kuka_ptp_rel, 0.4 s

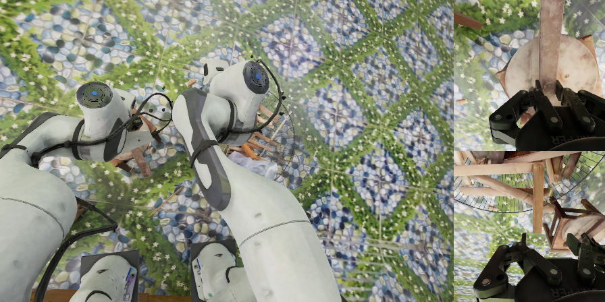R joints 28 4 -23 -121 22 135 -62, 598 -97 440, 19 26 -95, -79 62 1, 73. L joints 2 12 -9 -130 3 141 -35, 526 136 298, -2 0 -100, -42 91 0, 29. Camera 338 -24 1112, 14 -26 -95, -4 -97 26

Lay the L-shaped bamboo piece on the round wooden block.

R: PTP_REL {A1 -0.10, A2 1.23, A3 0.43, A4 -0.05, A5 0.90, A6 1.21, A7 -0.54}
R: GRIP(73.6)
L: PTP_REL {A1 -0.11, A2 -2.70, A3 0.07, A4 1.13, A5 -0.66, A6 -3.66, A7 0.46}
L: GRIP(0.0)
